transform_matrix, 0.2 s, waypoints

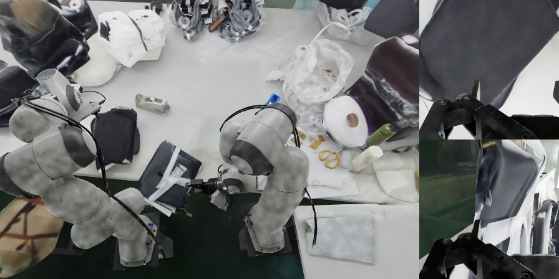R 168 42 65, 14 89 -43, 9 42 90, 87. L 497 516 235, 3 3 -100, -62 78 0, 88. Camera -182 -46 1159, 49 -3 -87, -9 -100 -2
right matrix: -0.986 0.088 0.142 0.168 0.166 0.421 0.892 0.042 0.019 0.903 -0.429 0.065; gripper: 0.087
left matrix: -0.780 -0.625 0.033 0.497 -0.624 0.781 0.026 0.516 -0.042 -0.001 -0.999 0.235; gripper: 0.088

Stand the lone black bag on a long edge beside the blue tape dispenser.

right matrix: -0.983 0.079 0.165 0.175 0.183 0.413 0.892 0.043 0.003 0.907 -0.421 0.045; gripper: 0.088
left matrix: -0.728 -0.685 0.022 0.502 -0.684 0.729 0.026 0.534 -0.034 0.004 -0.999 0.233
